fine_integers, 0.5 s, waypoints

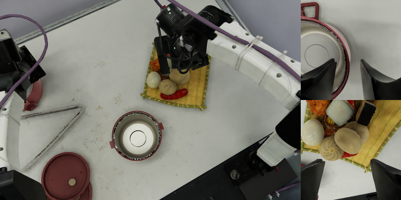R 358 -219 126, 24 -8 -97, -29 -96 1, 76. L 591 195 67, 65 6 -75, 10 -100 0, 39. Camera 158 2 775, 23 -14 -96, -48 -88 1
35818,-21897,12572,30362,-4397,3928,7581,59102,19532,6739,-29105,-1404,-10896,3937

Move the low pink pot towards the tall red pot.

35893,-21827,12580,30397,-4401,3968,7602,59134,19825,5879,-29174,-1319,-10736,0
